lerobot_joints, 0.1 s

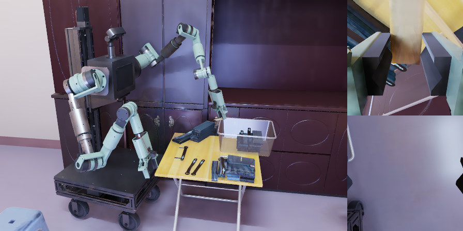R joints 116 -71 -63 -119 27 134 7, 407 -461 150, 28 1 -96, -2 -100 -1, 75. L joints -42 87 -128 91 54 54 51, 596 256 213, 24 25 -94, -80 60 -5, 24. Camera 932 -1619 905, -32 88 -34, 94 34 0
{"right_j1.pos": 115.7, "right_j2.pos": -71.2, "right_j3.pos": -63.3, "right_j4.pos": -119.2, "right_j5.pos": 26.8, "right_j6.pos": 134.1, "right_j7.pos": 6.8, "right_grip.pos": 100, "left_j1.pos": -42.0, "left_j2.pos": 86.9, "left_j3.pos": -128.4, "left_j4.pos": 90.6, "left_j5.pos": 54.2, "left_j6.pos": 54.0, "left_j7.pos": 51.4, "left_grip.pos": 32}

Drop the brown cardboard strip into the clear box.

{"right_j1.pos": 115.7, "right_j2.pos": -71.2, "right_j3.pos": -63.3, "right_j4.pos": -119.2, "right_j5.pos": 26.8, "right_j6.pos": 134.1, "right_j7.pos": 6.8, "right_grip.pos": 100, "left_j1.pos": -41.3, "left_j2.pos": 87.0, "left_j3.pos": -128.3, "left_j4.pos": 89.6, "left_j5.pos": 54.1, "left_j6.pos": 54.3, "left_j7.pos": 51.6, "left_grip.pos": 28}
